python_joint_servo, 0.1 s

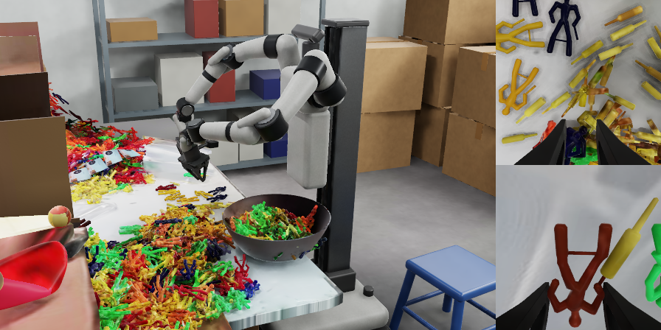R joints -72 53 -111 -60 -82 -38 8, 309 -471 50, -1 -9 -100, -1 100 -9, 39. L joints -53 21 -67 -93 -15 -6 -82, 360 -77 122, -31 -15 -94, -42 91 0, 22. Camera 853 1689 836, -33 -88 -34, -93 36 0
right.servo_j([-1.254, 0.932, -1.941, -1.042, -1.425, -0.658, 0.144])
right.gripper.move(0.039)
left.servo_j([-0.925, 0.372, -1.169, -1.616, -0.261, -0.113, -1.434])
left.gripper.move(0.022)

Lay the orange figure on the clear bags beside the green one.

right.servo_j([-1.207, 0.914, -1.928, -1.016, -1.436, -0.613, 0.153])
right.gripper.move(0.034)
left.servo_j([-0.917, 0.161, -1.145, -1.374, -0.494, -0.523, -1.452])
left.gripper.move(0.023)
